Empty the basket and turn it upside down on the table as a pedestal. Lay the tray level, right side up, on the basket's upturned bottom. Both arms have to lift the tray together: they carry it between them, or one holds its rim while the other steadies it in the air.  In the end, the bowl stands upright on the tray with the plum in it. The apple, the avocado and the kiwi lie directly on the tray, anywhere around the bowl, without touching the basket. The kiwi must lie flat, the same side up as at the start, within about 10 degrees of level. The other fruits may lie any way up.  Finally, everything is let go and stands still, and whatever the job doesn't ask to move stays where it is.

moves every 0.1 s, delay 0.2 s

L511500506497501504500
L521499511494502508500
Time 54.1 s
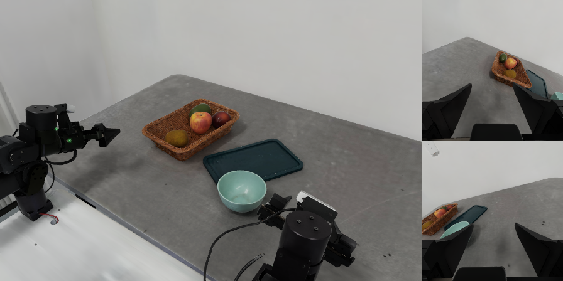C535 R549620356540525588585526454087 L425622431557530577582466453087

L529490518495502509500
L534480524498502508500
L530484521497501508500
L530488520496501509500
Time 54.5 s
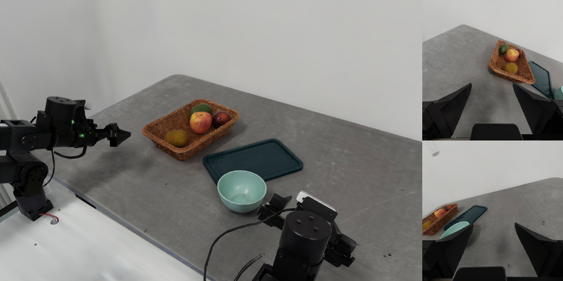C535 R549620356540525588585526454087 L432625434555546569583471453087

L531491520494502511500
L529494518494502510500
L528495517494502511500
L531496518493502513500
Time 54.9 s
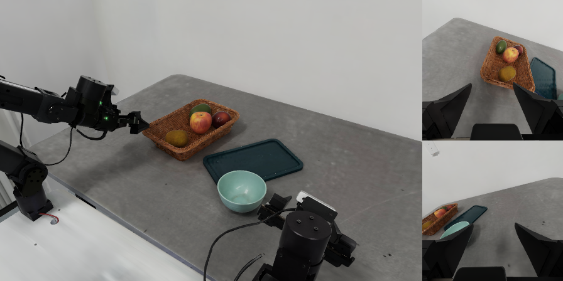C535 R549620356540525588585526454087 L444622441551558564585478452087

L528496517493502512500
L527498516493503512500
L529498517492503513500
L528497515493503512500
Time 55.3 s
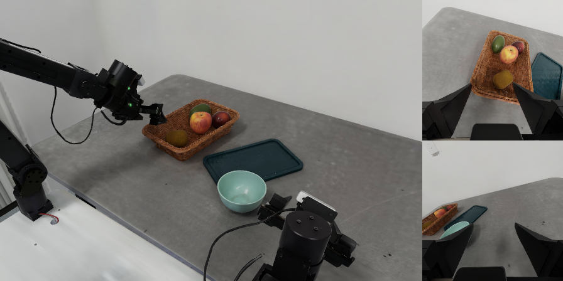C535 R549620356540525588585526454087 L455621447543571555586485452087

L527498515492503513500
L529499516492503514500
L526500515492503513500
L523501512493503512500
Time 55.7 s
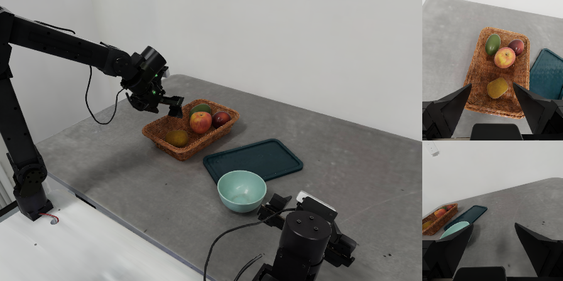C535 R549620356540525588585526454087 L465620453536581547586491450087

L520501511493503511500
L519501510494503510500
L514502507495502509500
L510502504496502507500
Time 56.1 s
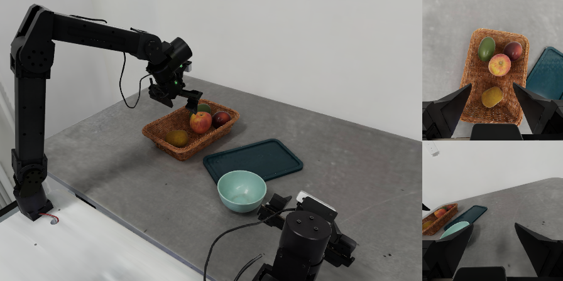C535 R549620356540525588585526454087 L477619460525590537585498447087

L508502503497502506500
L507501504497502505500
L507501504497501505500
L507502503497501504500
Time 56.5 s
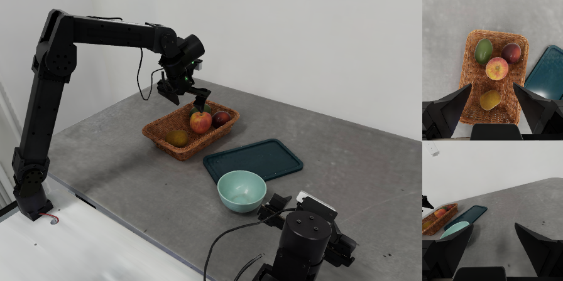C535 R549620356540525588585526454087 L481619462519593532584502446087

L507503502498501504500
L507503502498502504500
L506502502498502504500
L502502501498501503500
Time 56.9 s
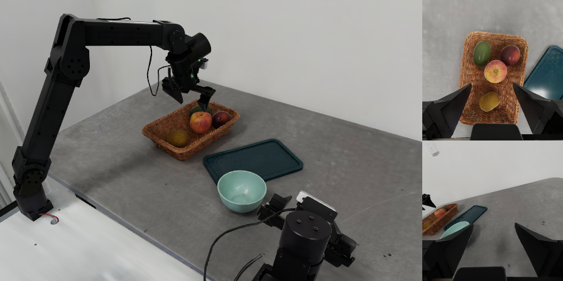C535 R549620356540525588585526454087 L483619463516594530584503445087

L500503500
L500503500
L501502500
L501502500
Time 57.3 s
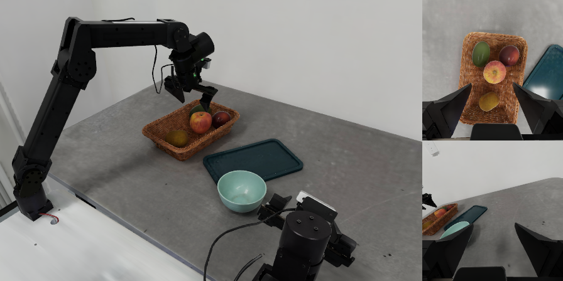C535 R549620356540525588585526454087 L484619464514595528583504444087

L501502500
L501502501
L502502501
L501502500
L501502500
L500502500
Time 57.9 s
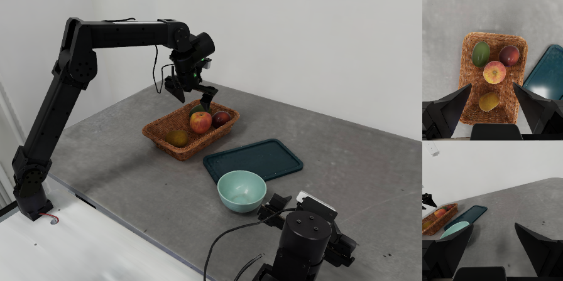C535 R549620356540525588585526454087 L485619464514595528583504444087

L500502500
L501502500
L502509502497501498500
L503515504494501496500
L505524506493501494500
L507530508492501493500
L510535507495501495500
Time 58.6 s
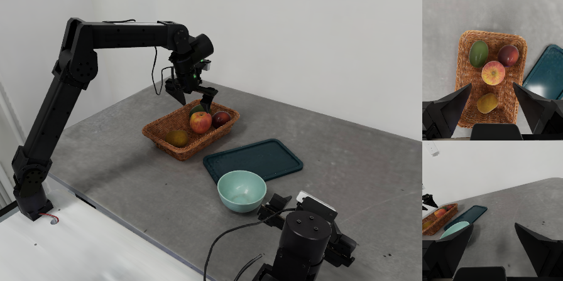C535 R549620356540525588585526454087 L485622465518596524583499444087

L511535507498501498500
L510531507
L508526505
L505515503
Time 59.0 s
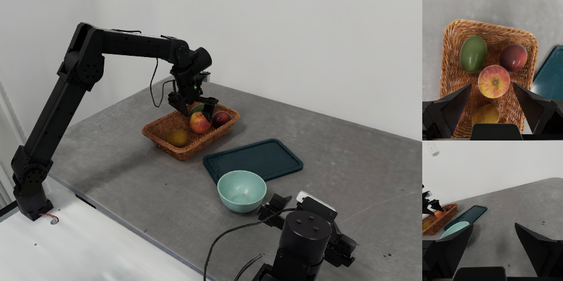C535 R549620356540525588585526454087 L487634467522596518583491445087

L503507501
L502503501500501500494
L502503500500501500494
L501503500500501500488
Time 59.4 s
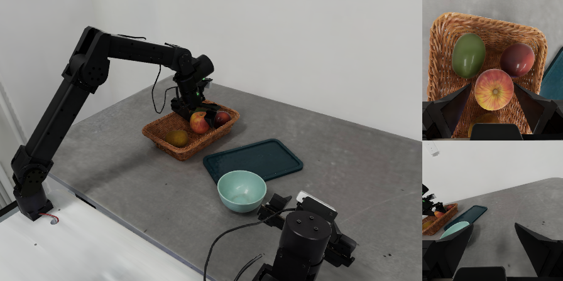C535 R549620356540525588585526454087 L488638468523596518583491444086

L501503500500501500488
L501503500499501500488
L501502500500501500488
L501502500500501501488
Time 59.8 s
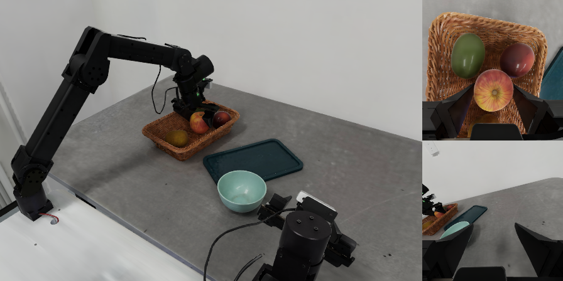C535 R549620356540525588585526454087 L489638468523596518582491444072

L501502501500500501494
L500502501500500500494
L500493500500500500494
L500484499500500500504
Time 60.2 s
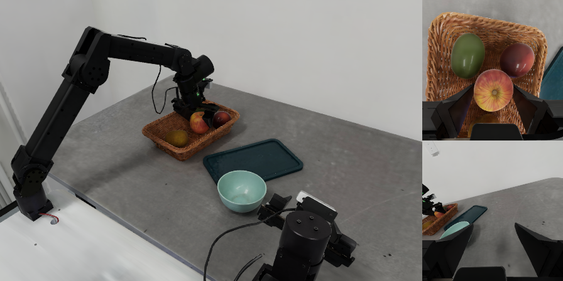C535 R549620356540525588585526454087 L489638468523596518582491444071

L499472498
L499464499
L499467498
L498474498
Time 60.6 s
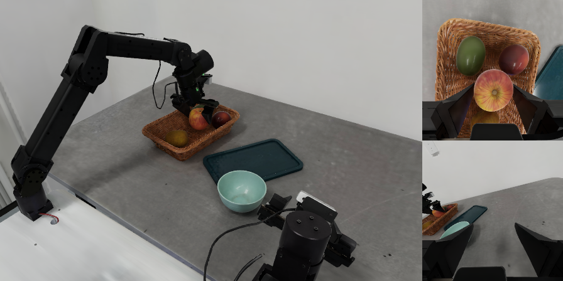C535 R549620356540525588585526454087 L488633468522596518582491444072

L499487498
L500495499
L501498499
L501498500
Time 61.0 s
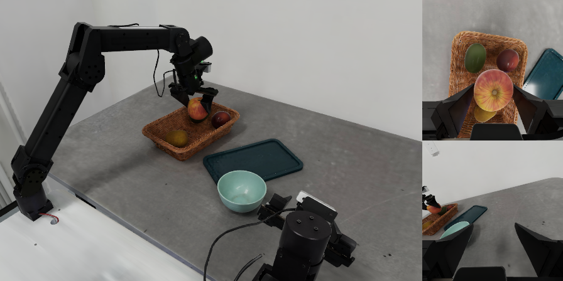C535 R549620356540525588585526454087 L487625468522596518582491444072

L502498500
L502498500
L502498500
L502498500
L502498500
L502498500
L502498500
L502498500
L502498500
L496493488
L490489476
L488486469
L488487469
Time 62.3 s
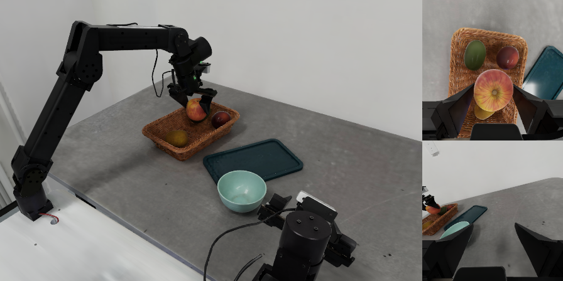C535 R549620356540525588585526454087 L486624464522596517582491443072

L486489470
L485491470
L485492470
L485493469
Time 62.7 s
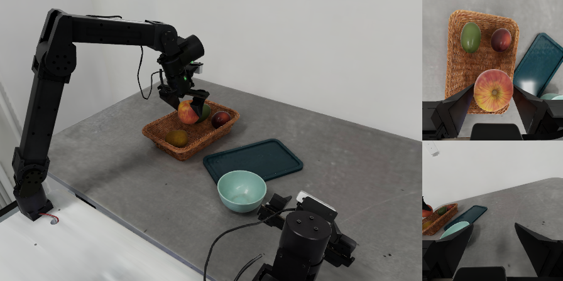C535 R549620356540525588585526454087 L481619451523596517581491443072

L491495482
L490498481
L486501476
L483500467
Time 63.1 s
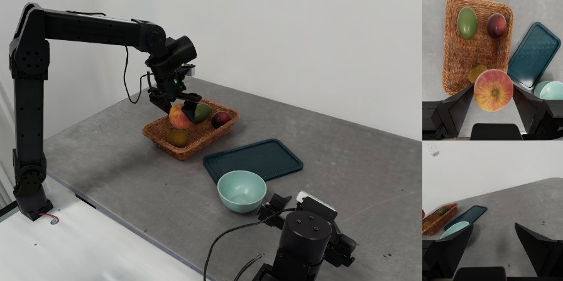C535 R549620356540525588585526454087 L476616440523596517581491443072

L492498481
L491503482
L487508477
L484509468
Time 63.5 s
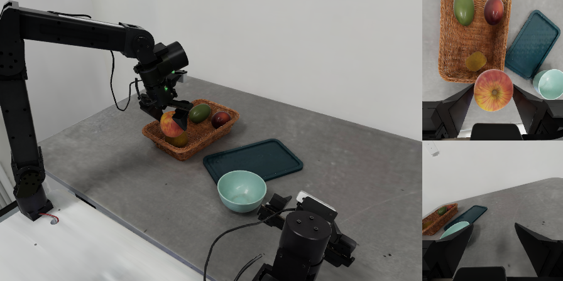C535 R549620356540525588585526454087 L471616430523596517581491442072

L491504482
L492508485
L489514481
L486518472
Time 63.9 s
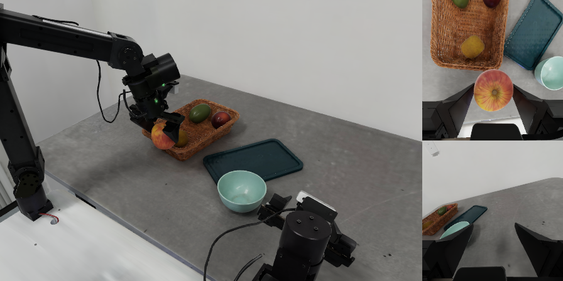C535 R549620356540525588585526454087 L467619420523596517581491442072

L492510484
L494514488
L493521487
L492523484
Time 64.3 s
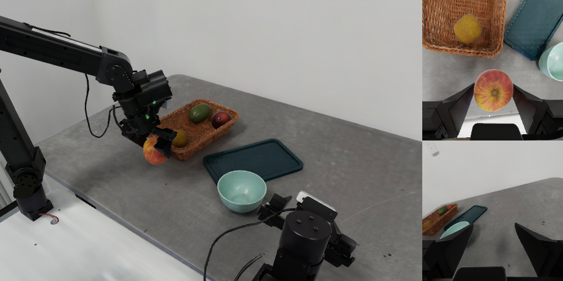C535 R549620356540525588585526454087 L462625411522596517581491442072

L496524492
L499526498
L500523502
L502516503
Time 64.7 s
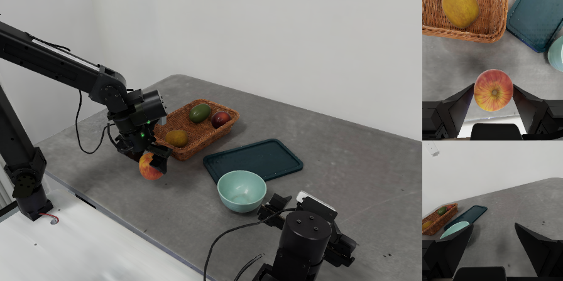C535 R549620356540525588585526454087 L460635405522596517581491443072

L503507504
L501503504
L499500503502500500514
L498500503502500501514
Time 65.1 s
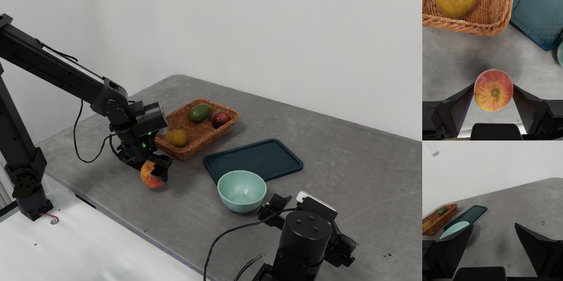C535 R549620356540525588585526454087 L460640405523596517582491443072

L499500503501499501510
L498501503
L498501502
L498500502
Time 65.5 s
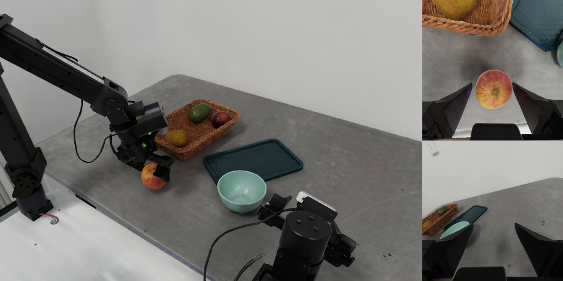C535 R549620356540525588585526454087 L460640405523596518582491443084

L499500502
L495487499
L492474497
L491460499501502501500
L489456503501504503500
L494468516499510506500
L500482528498515509500
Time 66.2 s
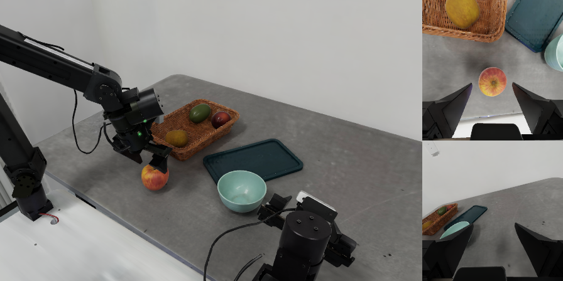C535 R549620356540525588585526454087 L459629405524595518581490442084

L501494523499513508500
L504497523499515507500
L507498528498516507500
L506499527498514506500
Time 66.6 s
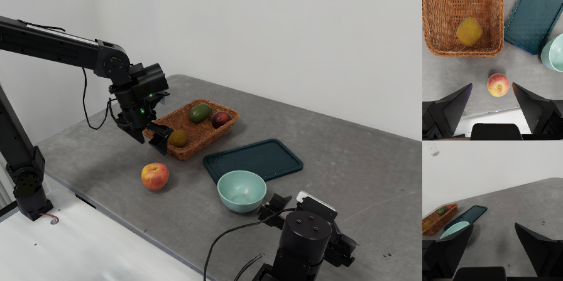C535 R549620356540525588585526454087 L460622413519597513573494432084

L506499525498515506500
L507499529497517507500
L506499525498514506500
L505500525498514506500
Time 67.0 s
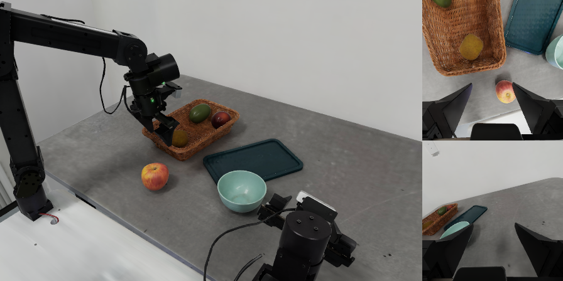C535 R549620356540525588585526454087 L464621425515599508561497421084

L507499528497516507500
L505500526497513506500
L503501520497513506500
L503500517497512506500
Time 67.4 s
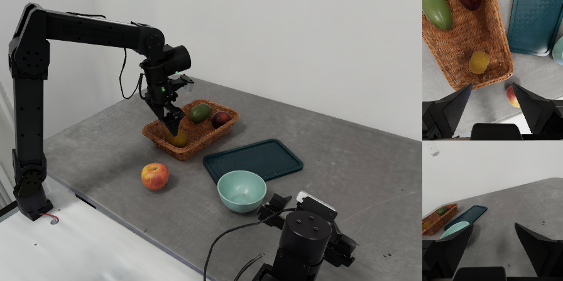C535 R549620356540525588585526454087 L467620437509599504548499412084

L504501516497511505500
L501501513497508505500
L500501508498506504500
L499501507498506503500
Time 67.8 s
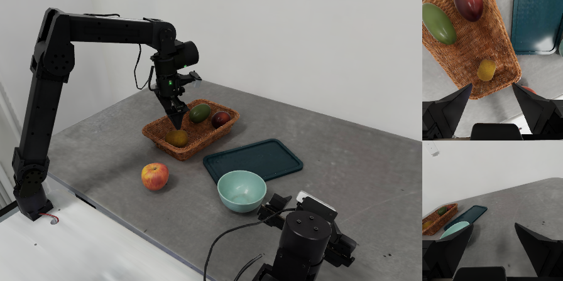C535 R549620356540525588585526454087 L470620445505600501536499407084

L499501507498505503500
L500502507498504503500
L500503505498504503500
L499502505499504503500
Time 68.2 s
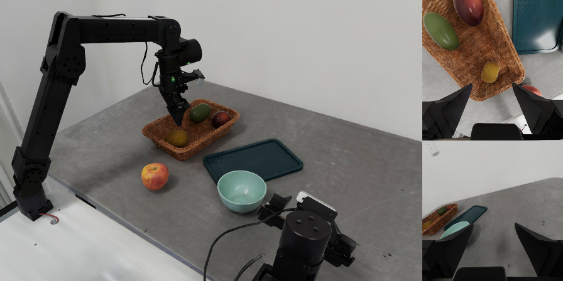C535 R549620356540525588585526454087 L471619448503600500530499405084

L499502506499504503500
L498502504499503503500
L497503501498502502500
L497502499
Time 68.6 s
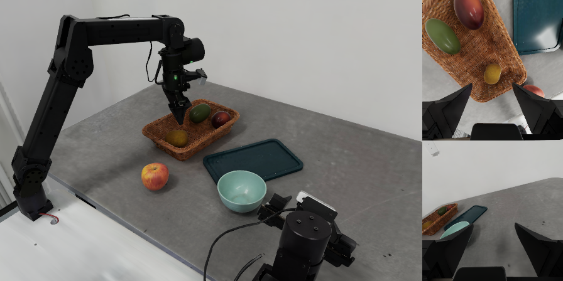C535 R549620356540525588585526454087 L472619450501600499526498404084

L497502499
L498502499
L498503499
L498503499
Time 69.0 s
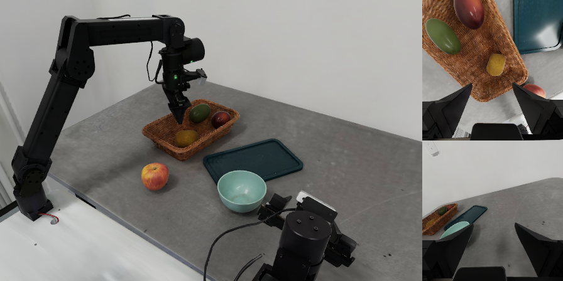C535 R549620356540525588585526454087 L472619451501600498526498403084

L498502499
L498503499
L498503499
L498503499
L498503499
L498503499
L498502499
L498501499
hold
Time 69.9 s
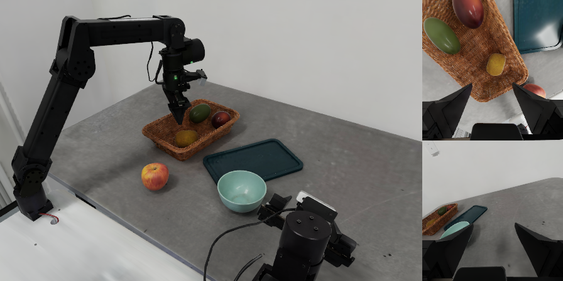C535 R549620356540525588585526454087 L472620451500600498525498403084

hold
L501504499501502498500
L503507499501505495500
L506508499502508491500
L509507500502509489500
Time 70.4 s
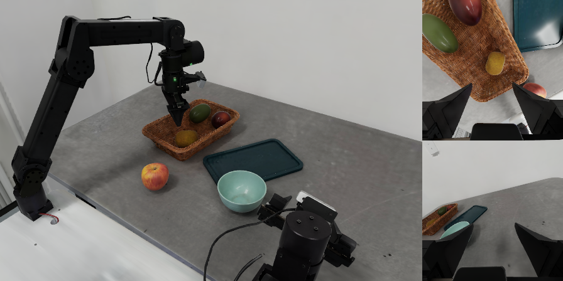C535 R549620356540525588585526454087 L471621450499600497524497403084

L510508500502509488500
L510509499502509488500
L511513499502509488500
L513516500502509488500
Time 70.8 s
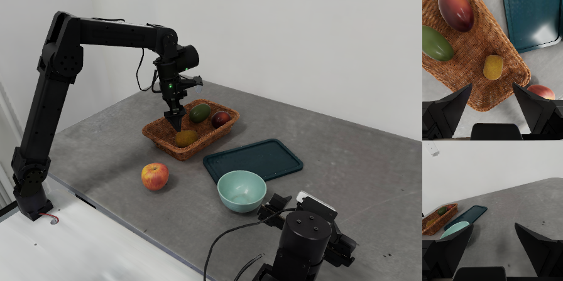C535 R549620356540525588585526454087 L472625449509600498515497401084

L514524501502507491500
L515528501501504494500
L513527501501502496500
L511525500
